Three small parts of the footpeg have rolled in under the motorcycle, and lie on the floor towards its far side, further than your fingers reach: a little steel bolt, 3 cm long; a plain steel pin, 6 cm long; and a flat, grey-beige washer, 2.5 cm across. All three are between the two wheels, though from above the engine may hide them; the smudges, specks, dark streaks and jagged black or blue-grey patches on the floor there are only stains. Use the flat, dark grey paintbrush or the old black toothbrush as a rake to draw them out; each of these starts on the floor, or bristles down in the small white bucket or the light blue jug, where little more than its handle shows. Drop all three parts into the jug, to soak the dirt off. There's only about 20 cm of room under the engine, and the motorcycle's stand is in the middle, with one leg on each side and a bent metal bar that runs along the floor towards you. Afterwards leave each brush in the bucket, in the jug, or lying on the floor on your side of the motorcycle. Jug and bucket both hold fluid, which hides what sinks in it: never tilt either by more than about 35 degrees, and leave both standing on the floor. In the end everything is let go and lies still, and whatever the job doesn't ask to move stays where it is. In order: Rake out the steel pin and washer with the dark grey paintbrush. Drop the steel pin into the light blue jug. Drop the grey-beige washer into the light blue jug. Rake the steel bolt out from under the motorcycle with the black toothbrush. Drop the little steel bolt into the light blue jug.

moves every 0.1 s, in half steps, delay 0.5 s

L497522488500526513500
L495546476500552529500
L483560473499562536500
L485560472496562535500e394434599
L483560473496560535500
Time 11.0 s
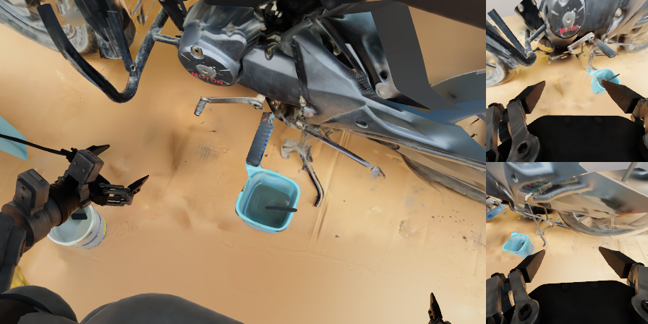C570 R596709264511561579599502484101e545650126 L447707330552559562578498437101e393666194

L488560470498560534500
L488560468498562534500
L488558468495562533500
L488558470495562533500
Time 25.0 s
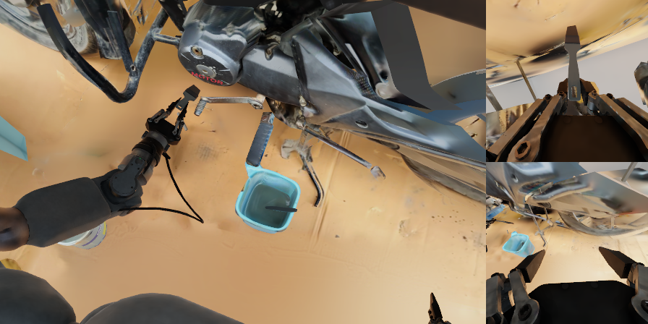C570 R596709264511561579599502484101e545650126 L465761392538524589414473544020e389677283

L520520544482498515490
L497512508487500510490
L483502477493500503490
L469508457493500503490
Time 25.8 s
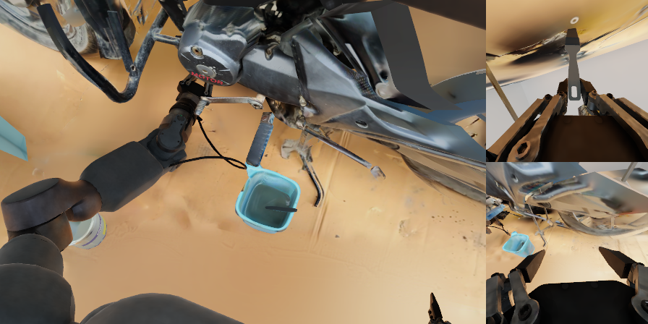C570 R596709264511561579599502484101e545650126 L479766417531527591412472538020e413687292

L474496453491500504490
L472494453493500503490
L471496452493500503490
L474498453495500502490
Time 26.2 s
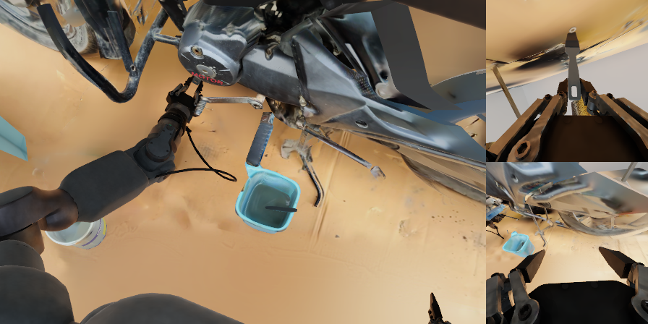C570 R596709264511561579599502484101e545650126 L472767408529533590412471539020e403684288

L472498453496500502490
L471500452496500502490
L468500453
L471500456496498502490e470486474
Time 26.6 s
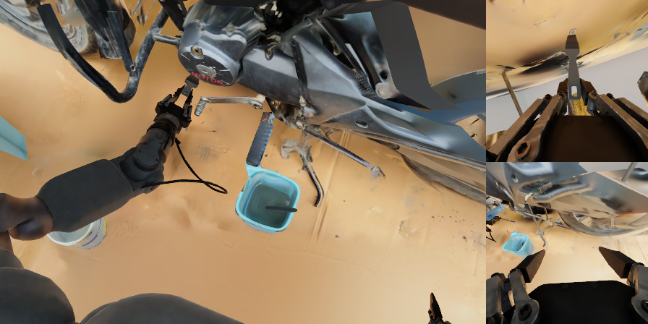C570 R596709264511561579599502484101e545650126 L465766399527539588413470540020e393680284

L472502458
L475500461
L474500462498500501490
L485500476
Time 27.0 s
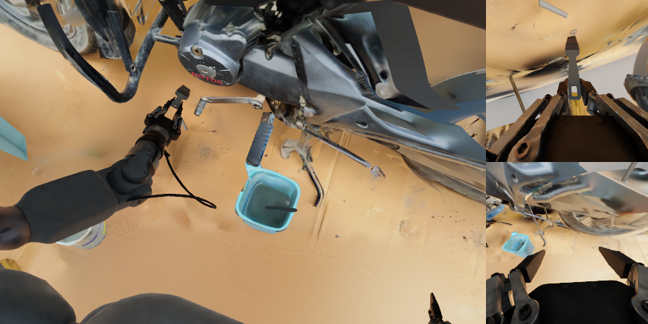C570 R596709264511561579599502484101e545650126 L459766390526542587414470540020e386675281

L496500491
hold
hold
L503474501497496493490
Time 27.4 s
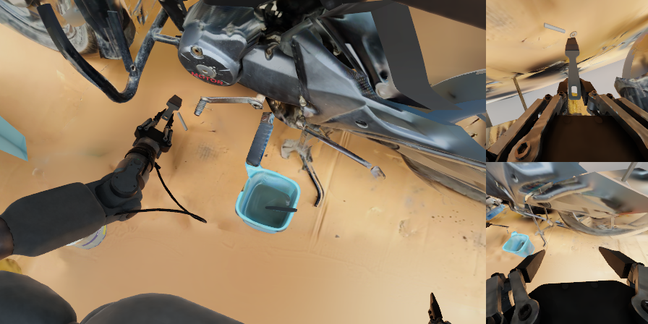C570 R596709264511561579599502484101e545650126 L453766382525543587413470540020e381672277

L506448504496494486490
L509452500493488470490
L507476492487482458490
L507498481483478448490
L504498485484476441490
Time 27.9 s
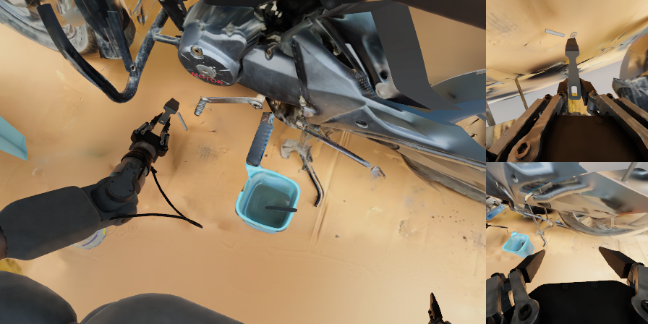C570 R596709264511561579599502484101e545650126 L452766380525544586413471540020e379671276

L503502483483474439490
L499504483481474440490
L501506482481474440490
L500508480482472442490e510532440
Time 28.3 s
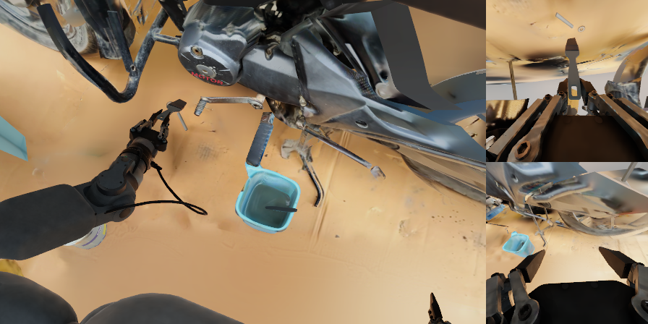C570 R596709264511561579599502484101e545650126 L453759380526545585405496531020e376668274

L499514474480472441490e515536432
L496520471476472443490
L491522471475472445490
L498524466476472443490
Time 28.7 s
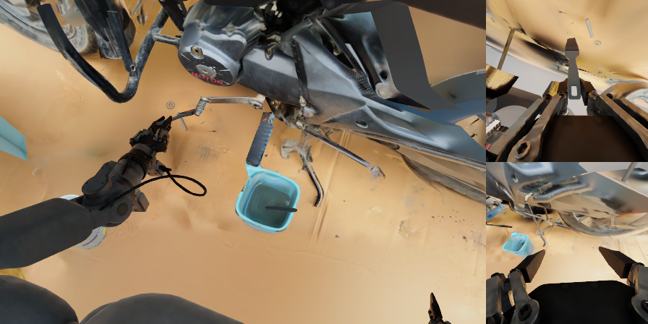C570 R596709264511561579599502484101e545650126 L454760376530544585410542510020e376671267

L497530460474472444490
L496534458471472445490
L494534459471472445490
L495534456471472445490
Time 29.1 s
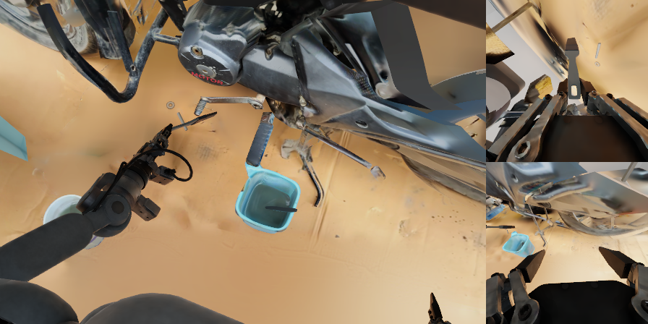C570 R596709264511561579599502484101e545650126 L455763371532544584437576484020e378676255

L493542451470474448490
L495542450470474448490
L494546448467472447490
L494548443467474447490
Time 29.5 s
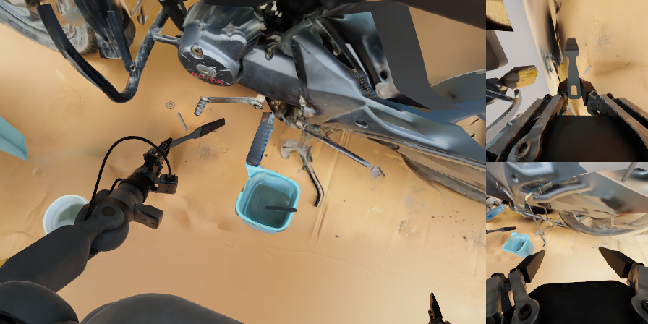C570 R596709264511561579599502484101e545650126 L455769362534548581478588457020e382681244

L492550444467474447490
L492552444465474448490
L492550444466474450490
L492550444466474450490
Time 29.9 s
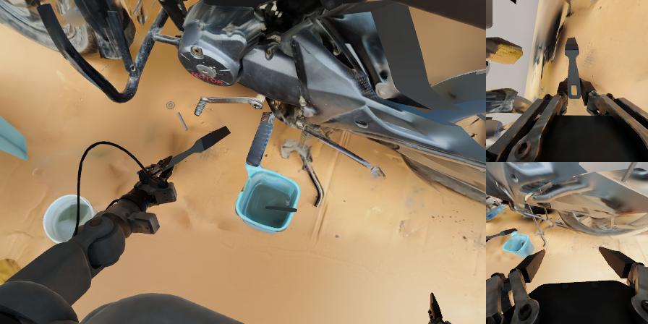C570 R596709264511561579599502484101e545650126 L456777352539551577523575438020e386683234

L492554444467476451490
L492556449469478452490
L490552469481486473490e537522499
L491548491494494492490e533522509
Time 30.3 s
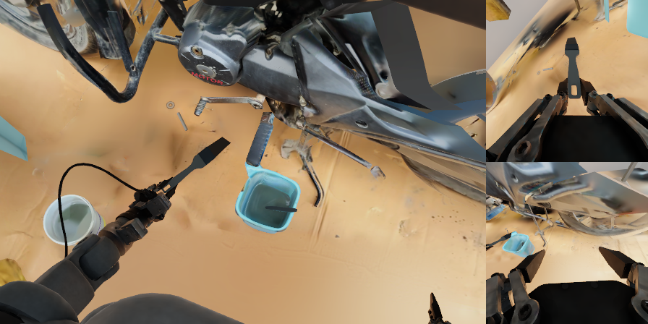C570 R596709264511561579599502484101e545650126 L456786341546553571560541431020e391686226

L497524503499498498523
L497510503500498500523
L500502500500500500520
L500502500500500500506
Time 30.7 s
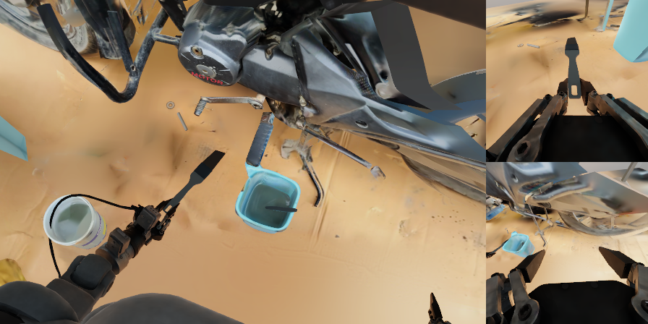C570 R596709264511561579599502484101e545650126 L456796330553551568578502437020e397688223

hold
hold
hold
hold
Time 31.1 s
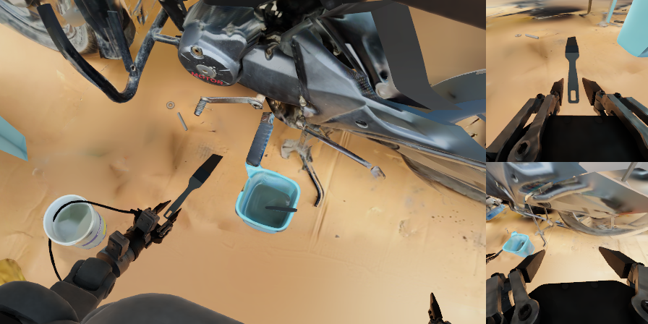C570 R596709264511561579599502484101e545650126 L455800330553551568579499439038e400691223

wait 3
L502466504497498493500
L503432507492494488500
L512428532484484470500
L527440549476474452500
L529452559471470447500
L530456561471470447500
L528458566471470447500
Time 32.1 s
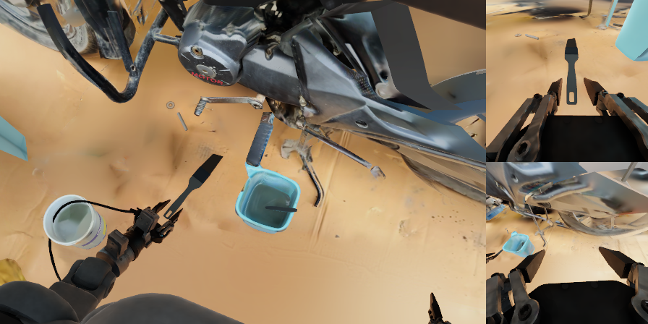C570 R596709264511561579599502484101e545650126 L455797330553551567580495440041e400690223

L528458571470468448500
L521462594471460471500
L517468613472456495500
L512470607488468527500e536524541
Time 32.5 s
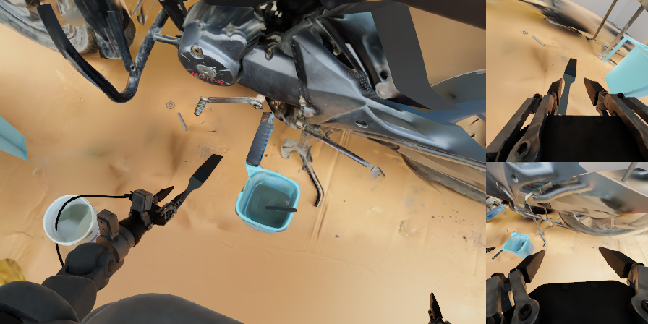C570 R596709264511561579599502484101e545650126 L460786338557546568581458460041e402691221

L496484592499482555500e511518559
L492502565501494565494
L498506558501496565494
L494518553501496559494
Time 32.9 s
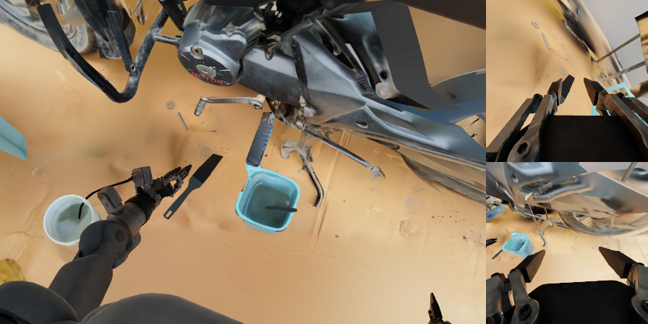C570 R596709264511561579599502484101e545650126 L464782354549548572573432495041e411696224

L497526552500496553500e529514588
L493546547498498534500e519506586
L495558546499500518500
L488544523498498510500
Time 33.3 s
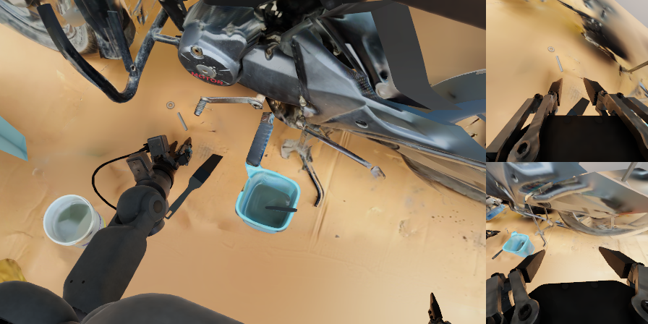C570 R596709264511561579599502484101e545650126 L461781371516563576594466508039e418701235

L496520502
L501504497
hold
hold
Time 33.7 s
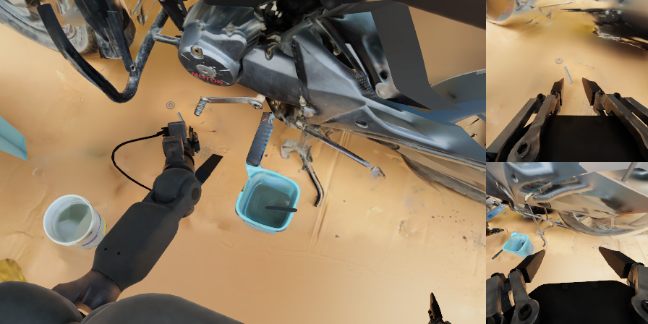C570 R596709264511561579599502484101e545650126 L460787382494564577599496510035e424703249

L496522524
L491544548500498500500
L488550550
L490550535498496501500
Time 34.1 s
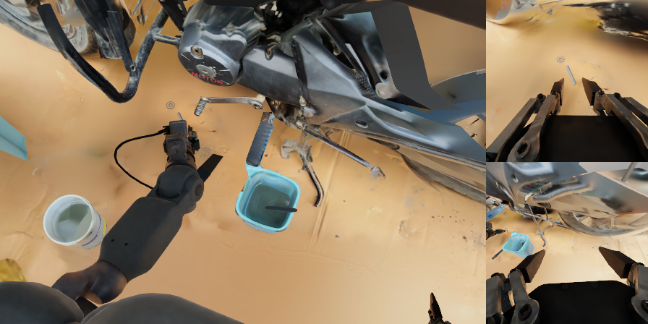C570 R596709264511561579599502484101e545650126 L459790383492565576599499511035e427703255

L492544517e513492547
L497534508e503492536
L495518502499502503465
L495510498498500501465
L494510492498500501477
